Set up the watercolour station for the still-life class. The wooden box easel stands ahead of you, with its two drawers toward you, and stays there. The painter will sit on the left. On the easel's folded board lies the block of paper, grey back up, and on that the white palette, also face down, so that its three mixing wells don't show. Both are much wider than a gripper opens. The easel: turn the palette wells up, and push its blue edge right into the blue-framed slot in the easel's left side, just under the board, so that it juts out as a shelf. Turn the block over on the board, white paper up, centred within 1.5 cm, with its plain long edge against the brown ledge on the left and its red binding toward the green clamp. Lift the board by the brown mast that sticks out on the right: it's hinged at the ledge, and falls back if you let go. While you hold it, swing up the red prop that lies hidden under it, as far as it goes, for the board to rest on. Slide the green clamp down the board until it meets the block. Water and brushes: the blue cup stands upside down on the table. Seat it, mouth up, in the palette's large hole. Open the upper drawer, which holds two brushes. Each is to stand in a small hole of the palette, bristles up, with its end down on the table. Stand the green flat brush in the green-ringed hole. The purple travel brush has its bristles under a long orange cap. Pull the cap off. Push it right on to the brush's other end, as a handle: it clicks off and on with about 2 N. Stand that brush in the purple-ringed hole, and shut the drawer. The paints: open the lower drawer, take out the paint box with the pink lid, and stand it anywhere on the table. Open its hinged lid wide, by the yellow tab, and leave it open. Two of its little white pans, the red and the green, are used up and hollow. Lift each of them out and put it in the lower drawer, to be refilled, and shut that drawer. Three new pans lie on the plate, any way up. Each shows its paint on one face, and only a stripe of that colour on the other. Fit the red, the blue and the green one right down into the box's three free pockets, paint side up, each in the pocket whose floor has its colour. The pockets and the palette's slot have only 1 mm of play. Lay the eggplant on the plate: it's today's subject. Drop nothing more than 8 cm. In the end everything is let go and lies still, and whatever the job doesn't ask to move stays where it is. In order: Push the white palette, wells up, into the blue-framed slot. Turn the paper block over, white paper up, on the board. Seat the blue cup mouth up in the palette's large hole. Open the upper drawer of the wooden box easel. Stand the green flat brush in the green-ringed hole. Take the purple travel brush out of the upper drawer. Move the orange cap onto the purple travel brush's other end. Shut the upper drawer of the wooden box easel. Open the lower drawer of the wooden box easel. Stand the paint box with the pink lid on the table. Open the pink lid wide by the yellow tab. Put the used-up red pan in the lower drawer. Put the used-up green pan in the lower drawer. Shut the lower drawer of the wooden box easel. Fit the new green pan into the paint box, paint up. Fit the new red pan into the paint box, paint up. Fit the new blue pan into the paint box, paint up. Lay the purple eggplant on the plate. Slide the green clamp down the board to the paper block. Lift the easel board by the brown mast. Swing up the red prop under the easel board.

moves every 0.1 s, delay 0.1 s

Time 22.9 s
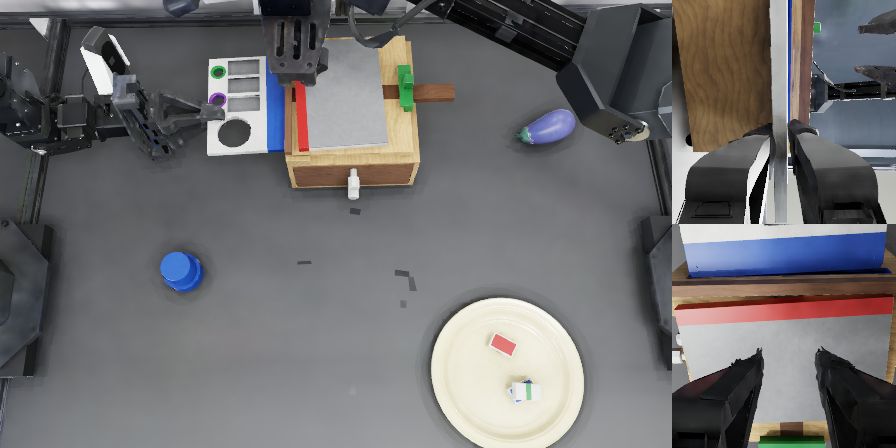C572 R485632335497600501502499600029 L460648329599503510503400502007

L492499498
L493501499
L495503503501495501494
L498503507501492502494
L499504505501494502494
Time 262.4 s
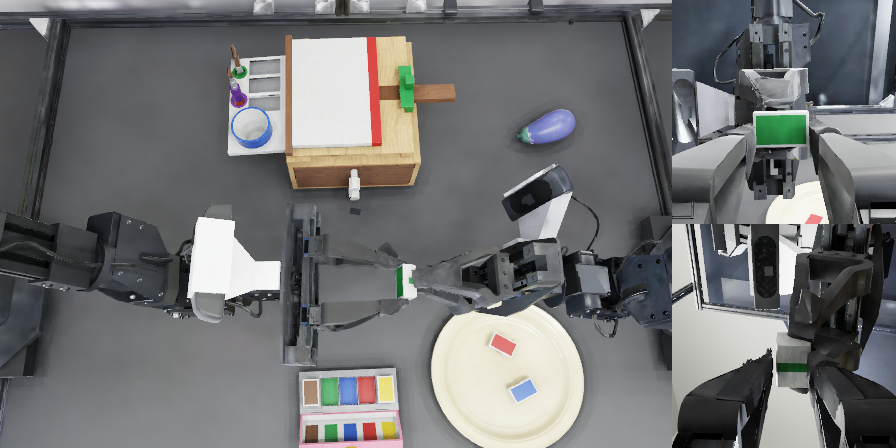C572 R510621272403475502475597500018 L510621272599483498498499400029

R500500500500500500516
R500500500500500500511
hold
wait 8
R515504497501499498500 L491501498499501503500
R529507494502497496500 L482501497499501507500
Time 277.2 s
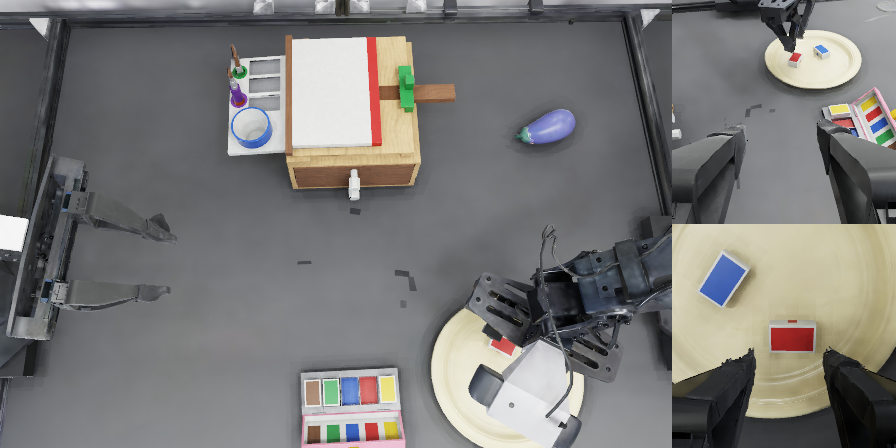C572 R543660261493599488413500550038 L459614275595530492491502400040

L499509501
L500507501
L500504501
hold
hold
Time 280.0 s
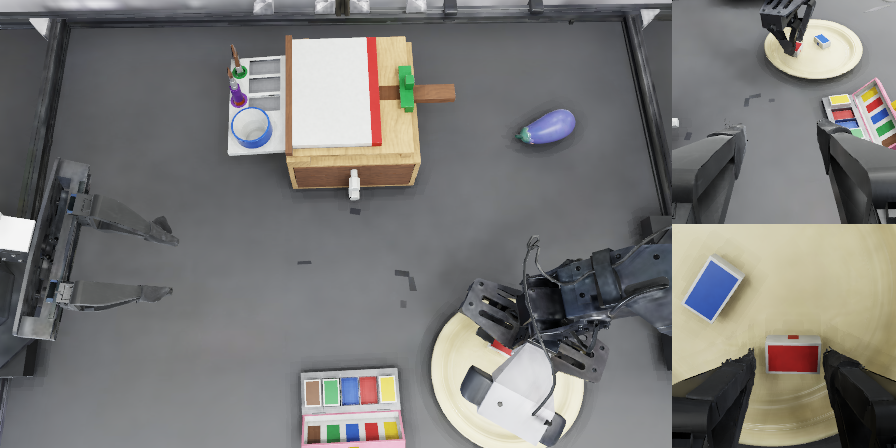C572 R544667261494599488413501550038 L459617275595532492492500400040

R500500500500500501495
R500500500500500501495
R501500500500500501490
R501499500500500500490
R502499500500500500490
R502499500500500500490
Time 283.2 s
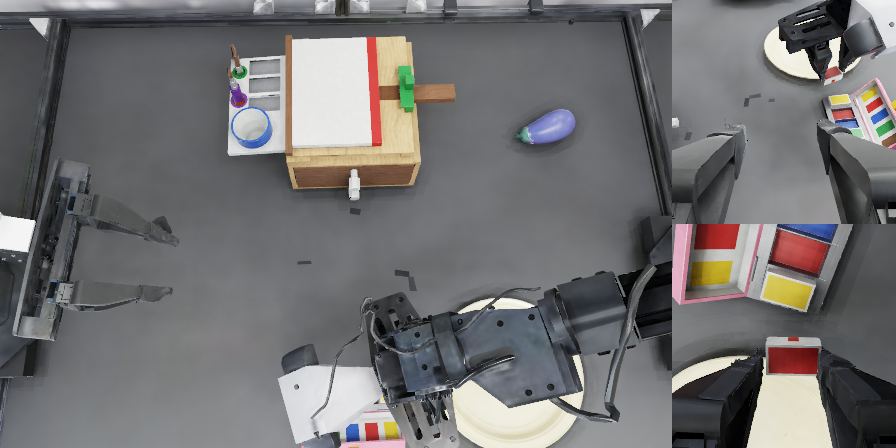C572 R511658251505600498475503597029 L459617275595532492492500400040

R478498493502510501500
R479498493502511501500
R480498492502511502500
R483497493502508502500
R488500495501504502500
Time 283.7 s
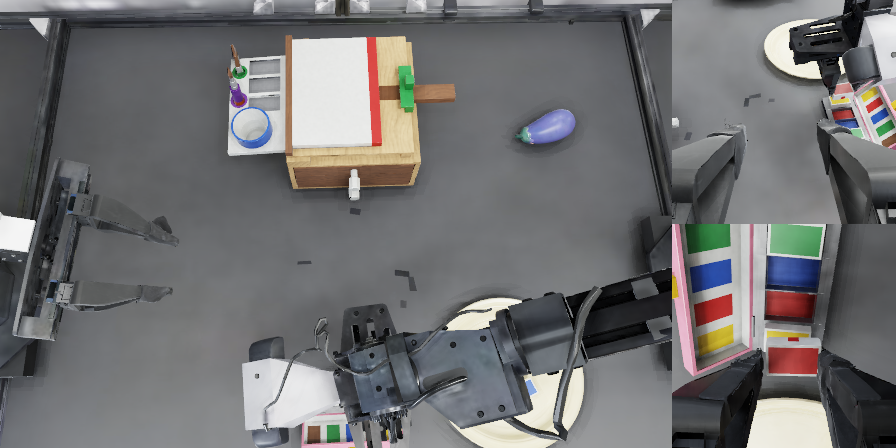C572 R504659249505600500492501600029 L459617275595532492492500400040

R492502496
R494505497501502502500
R494505497
R494505497501502502500
R495504497
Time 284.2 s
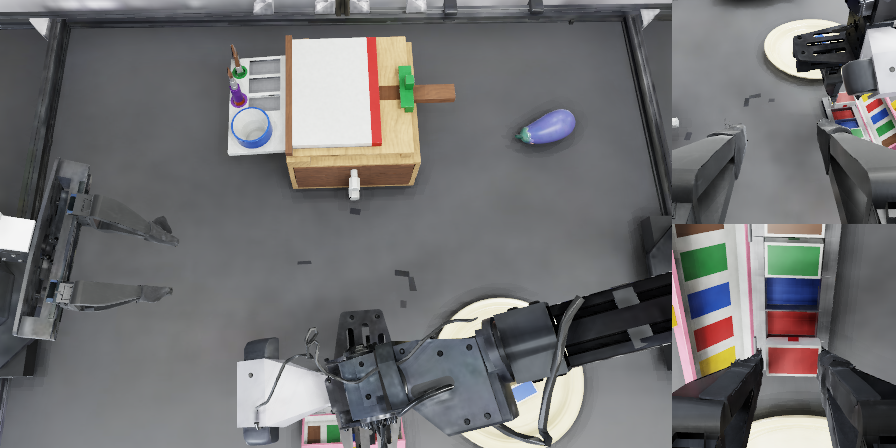C572 R504662248505600500495500600029 L459617275595532492492500400040

R496501497
R496498498
R496498498
R496498498
R496498498
R496498498
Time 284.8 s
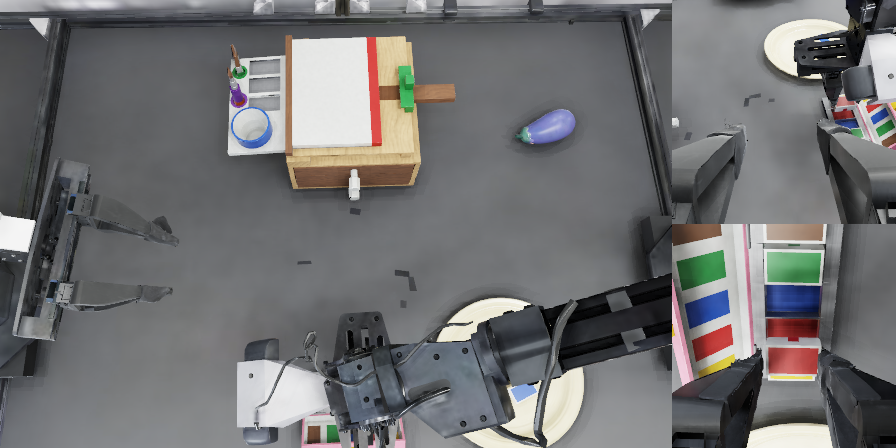C572 R503663248505600501496499600029 L459617275595532492492500400040

R497497498
R498498499
R498498499
R499499500
hold
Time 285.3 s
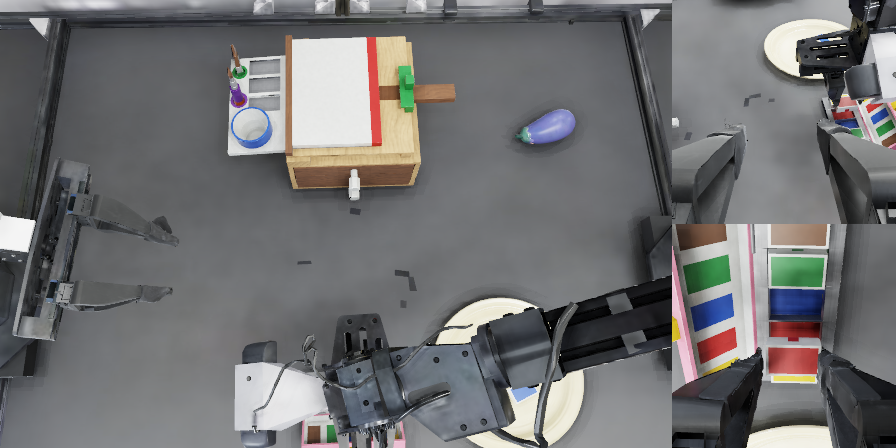C572 R502662248503600501496499600029 L459617275595532492492500400040

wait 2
R503506501500500499500
R505512502500500498500
R505512503
R503507502
R500502502500500500500
hold
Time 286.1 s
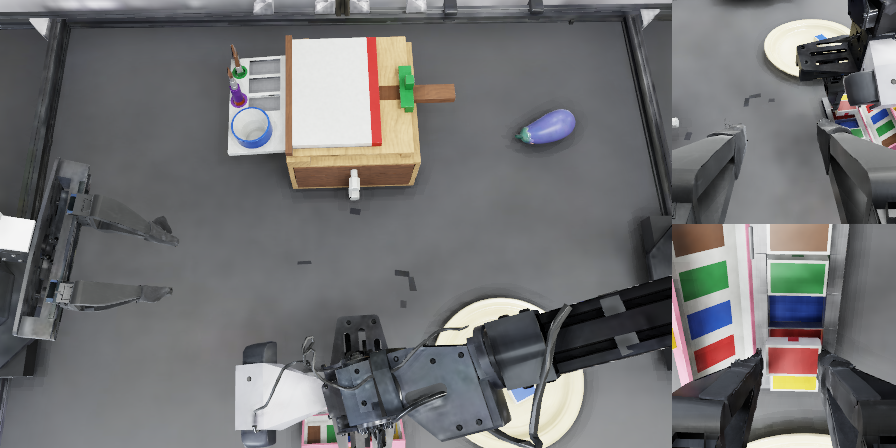C572 R502664248504600501496499600029 L459617275595532492492500400040

hold
R501503502
R502506502500501499500
R505509503
R506510503500500497500
R502505502500500499500
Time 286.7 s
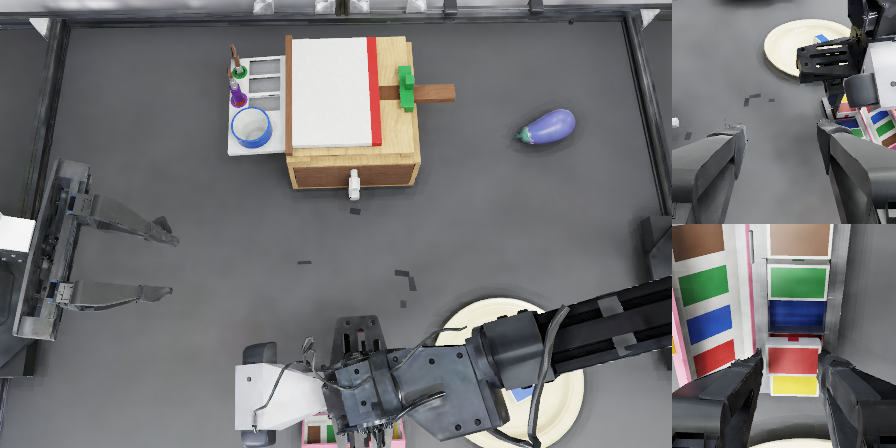C572 R502666248503600501496499600029 L459617275595532492492500400040

R500502502
R500501502
R500501502
R500501502
R499500502
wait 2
R498502500
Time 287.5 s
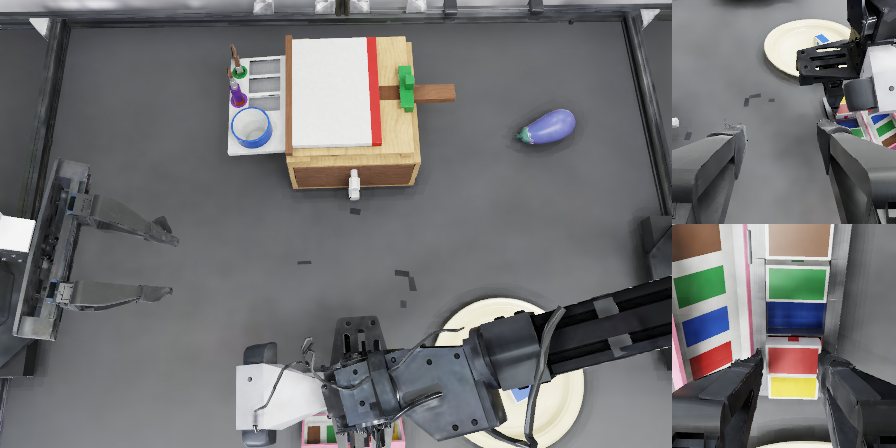C572 R502666248504600501496499600029 L459617275595532492492500400040

R496504500
R497502500
R500501501
hold
hold
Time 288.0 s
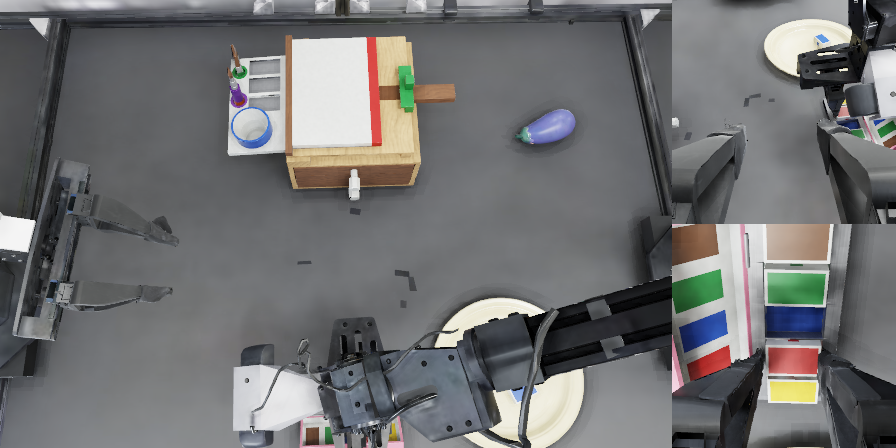C572 R502667248504600501495499600029 L459617275595532492492500400040

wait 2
R501500501500500501514
R501500501500501501507
hold
R501498501
R501498501
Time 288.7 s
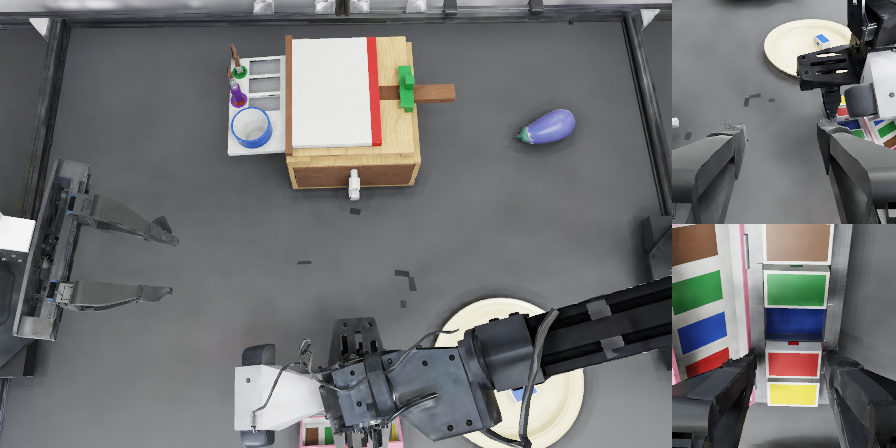C572 R502667248504600501495499600037 L459617275595532492492500400040

R501498501
R500498501
R499498500
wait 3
R501484500
R502470500
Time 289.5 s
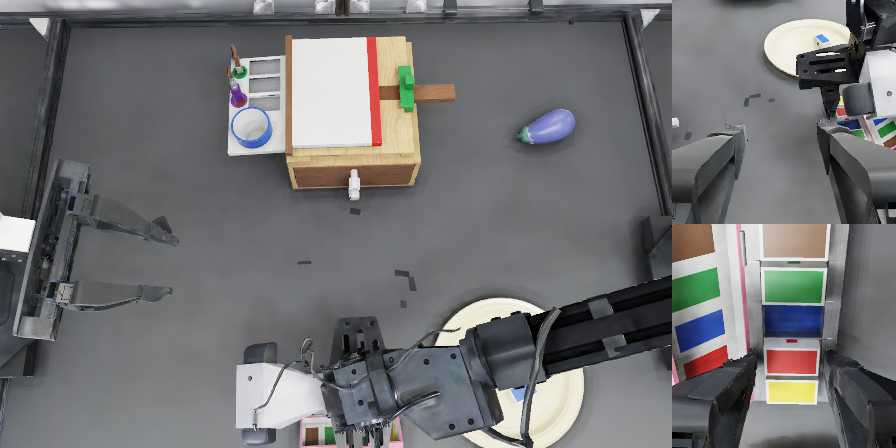C572 R502666248504600501496499600036 L459617275595532492492500400040

R510464501501506501500
R517465500502512501500
R524478500503517501500
R529491499504519500500
R530498496504519500500
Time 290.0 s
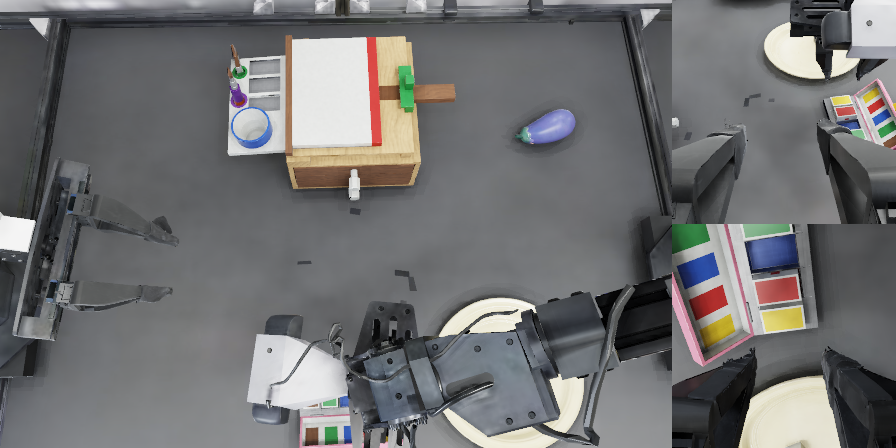C572 R510654250504600503518496598036 L459617275595532492492500400040

R531500496504520501500
R531501496504520502500
R531501497504520503500
R531501497504519503500
R532502497504519503500
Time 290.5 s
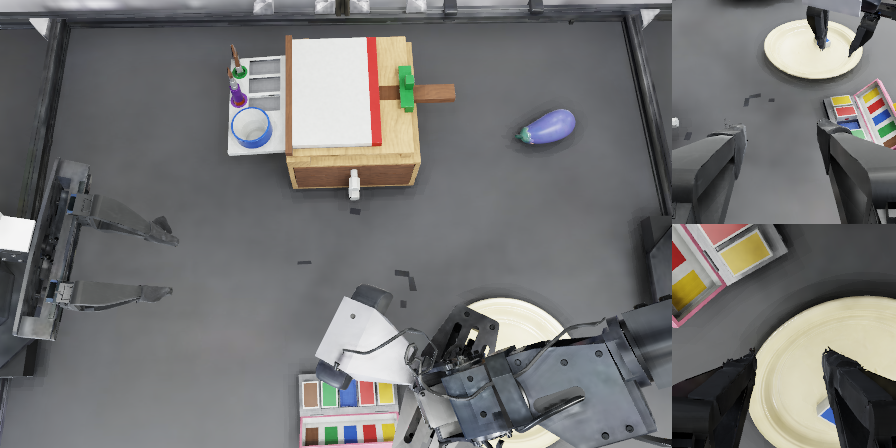C572 R521653249502600507548492587036 L459617275595532492492500400040

R533503498504519503500
R533502498503519504500
R534503498503519504500
R534503498503519505500
R534504498502518505500
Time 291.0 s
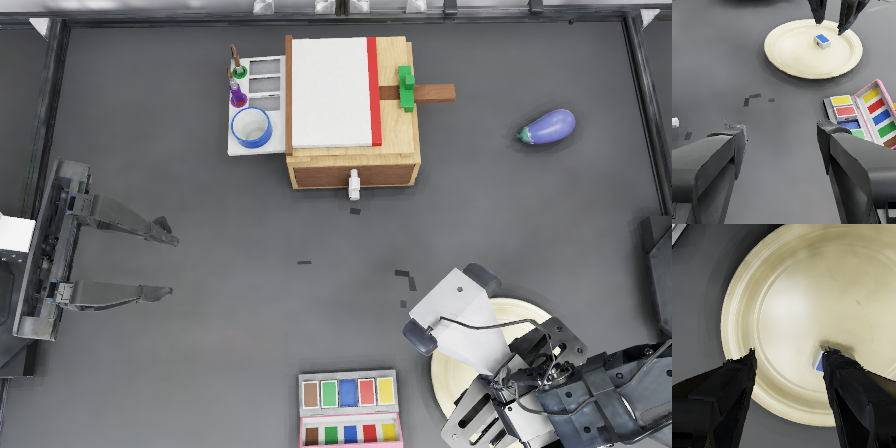C572 R537652249498599511578495562036 L459617275595532492492500400040

R531504499501515504500
R524505499501511503500
R516511499501507502500
R510516498502503500500
R507518498502502500500
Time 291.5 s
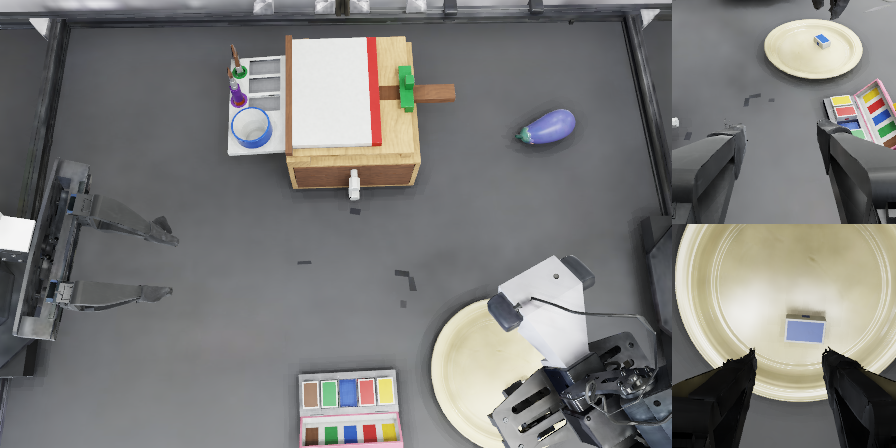C572 R545652249493599512589501546036 L459617275595532492492500400040

R506518498
R506518498502501498500
R507518499
R507518499502501498500
R507518499
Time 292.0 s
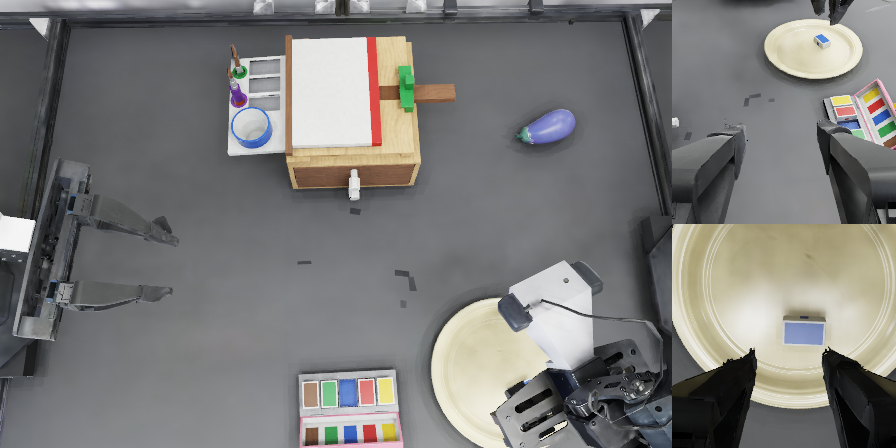C572 R546656248491599511591503542036 L459617275595532492492500400040

R506516499502500498500
R505513499502499497500
R505511500502498497500
R505510500502498497500
R504510500502498497500
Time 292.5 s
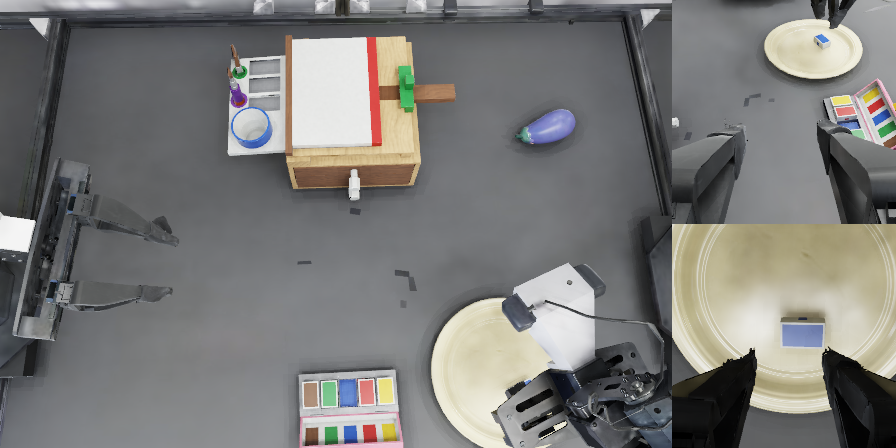C572 R546657248490599511591504540036 L459617275595532492492500400040

R505509500502498497500
R504507500502499497500
R502504500
R501502500
hold
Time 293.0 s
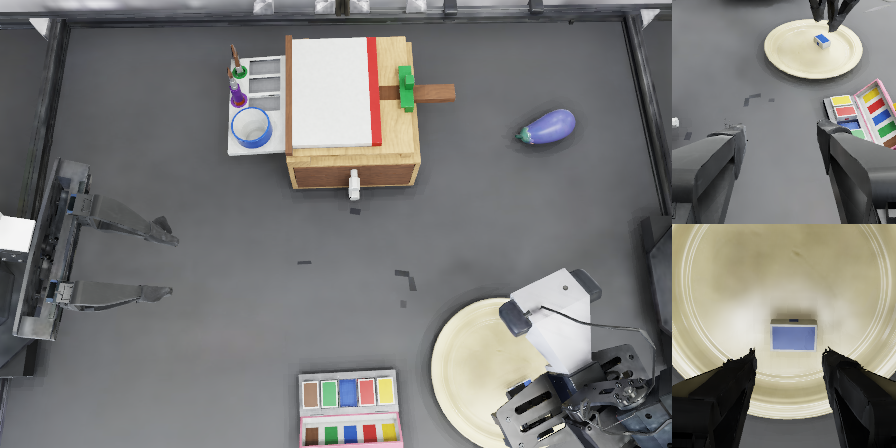C572 R548660248493599513591501541036 L459617275595532492492500400040

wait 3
R500507501500500499500
R503513503501500498500
R504515503501500497500
R504514504501500497500
R504511504
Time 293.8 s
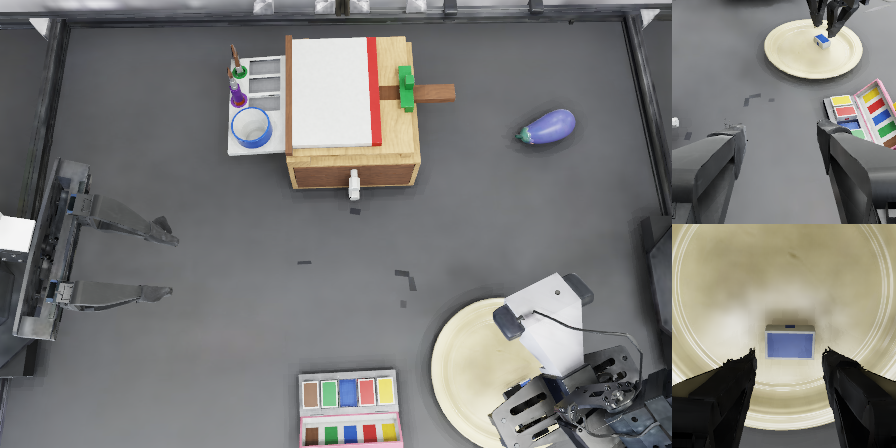C572 R548664248496599514591498542036 L459617275595532492492500400040

R503509504
R503509503
R503509503
R500506502500501501500
R498505501499501501500
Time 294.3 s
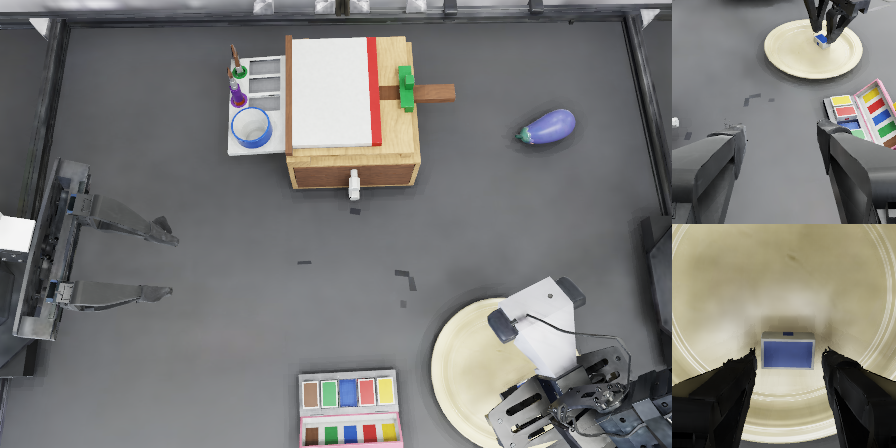C572 R548666248496599514590497543036 L459617275595532492492500400040

R496502500499501502500
R499502501
hold
R500501502
R501501502
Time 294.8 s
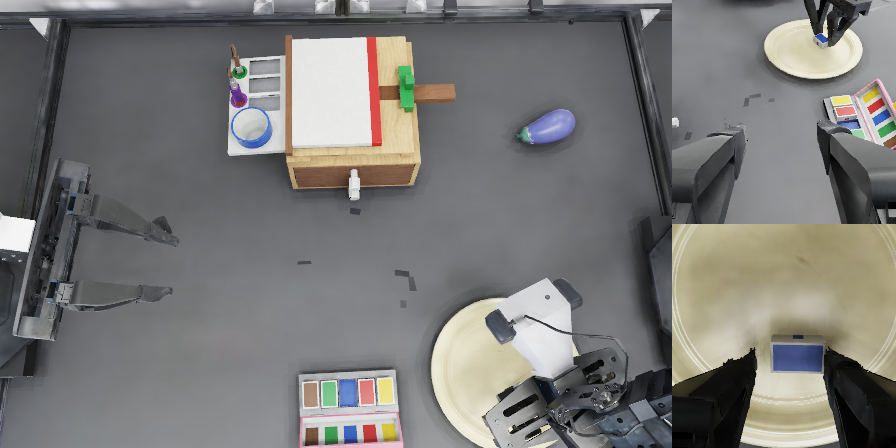C572 R547667248494599513590499543036 L459617275595532492492500400040

R501501502
R501501502
hold
R501501502
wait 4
R500500500500500500495
R500499500500500500495
